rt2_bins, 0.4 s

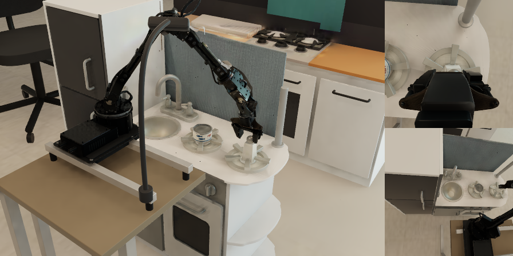R 274 -266 88, 34 2 -94, 6 -100 0, 48. Camera -673 -779 732, 69 52 -50, 60 -80 0

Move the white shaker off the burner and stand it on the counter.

0 130 126 117 128 128 128 38
